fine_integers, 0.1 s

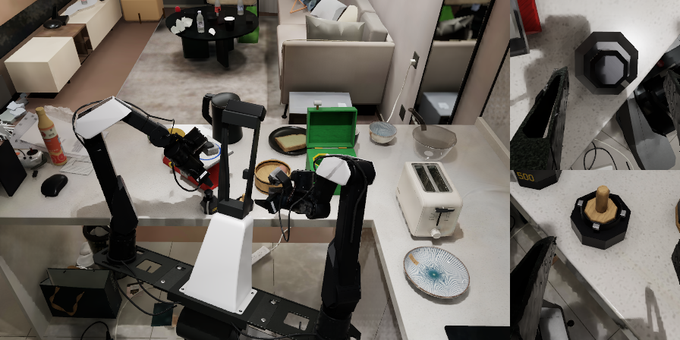R 269 -22 109, 33 84 -42, 93 -37 1, 68. L 244 178 132, 43 -25 -87, -51 -86 -1, 54. Camera -623 -373 1003, 71 31 -63, 39 -92 -1
26922,-2227,10908,-18462,-12671,-11845,6761,24436,17843,13193,28076,-7755,7573,5374

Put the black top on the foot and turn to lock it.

26942,-2232,10928,-18454,-12655,-11860,6892,24258,17986,12827,28070,-7761,7553,5468
